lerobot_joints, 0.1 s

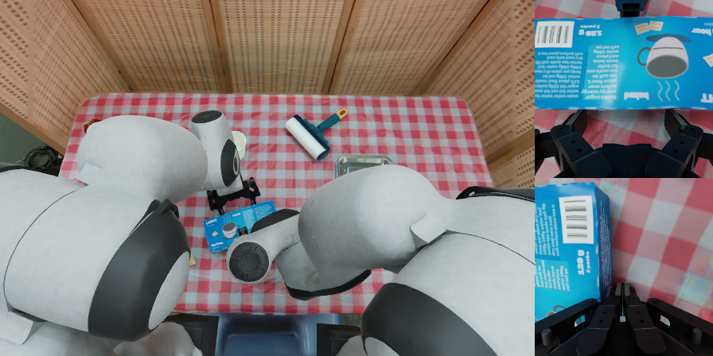R joints 11 18 28 -150 -87 169 146, 271 60 27, 21 9 -97, -91 -35 -22, 1. L joints -28 23 12 -136 -28 135 121, 386 100 24, -38 -16 -91, -36 93 -1, 85. Camera 150 -10 878, 37 3 -93, 6 -100 -1
{"right_j1.pos": 10.6, "right_j2.pos": 18.5, "right_j3.pos": 28.0, "right_j4.pos": -149.9, "right_j5.pos": -87.4, "right_j6.pos": 168.6, "right_j7.pos": 145.7, "right_grip.pos": 1, "left_j1.pos": -28.0, "left_j2.pos": 22.5, "left_j3.pos": 12.0, "left_j4.pos": -135.5, "left_j5.pos": -27.6, "left_j6.pos": 134.6, "left_j7.pos": 121.1, "left_grip.pos": 100}

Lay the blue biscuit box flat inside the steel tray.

{"right_j1.pos": 10.1, "right_j2.pos": 17.3, "right_j3.pos": 28.3, "right_j4.pos": -149.6, "right_j5.pos": -83.7, "right_j6.pos": 168.0, "right_j7.pos": 142.0, "right_grip.pos": 0, "left_j1.pos": -28.4, "left_j2.pos": 21.1, "left_j3.pos": 12.1, "left_j4.pos": -136.4, "left_j5.pos": -26.8, "left_j6.pos": 133.2, "left_j7.pos": 120.0, "left_grip.pos": 100}
